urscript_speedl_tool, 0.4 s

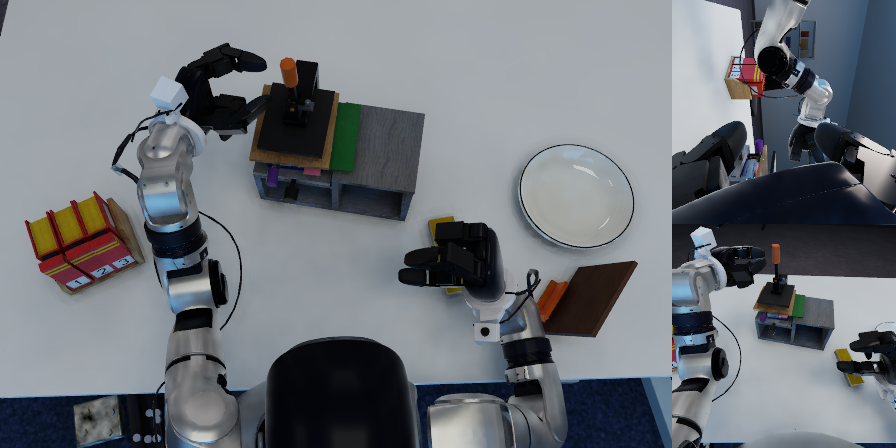R 91 664 196, -100 1 6, -1 -100 0, 54, tips -15 50 131, -17 114 128, -49 43 59. L -93 586 412, 98 -10 18, -18 0 98, 40, tips 9 57 127, 10 106 135, 46 40 57. Camera 849, 0 93 36, 100 0 0

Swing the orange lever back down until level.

speedl(in_tool([0.000, 0.000, 0.000, 0.00, 0.00, 0.00]), a=5) # right
rq_move(96) # right
set_thumb([0.000, -0.002, 0.000]) # right
set_index([0.000, 0.000, 0.000]) # right
set_middle([0.000, 0.000, 0.000]) # right
speedl(in_tool([0.001, 0.002, 0.001, -0.02, 0.00, -0.01]), a=5) # left
rq_move(133) # left
set_thumb([0.000, 0.000, 0.000]) # left
set_index([0.000, 0.000, 0.000]) # left
set_middle([0.000, 0.000, 0.000]) # left
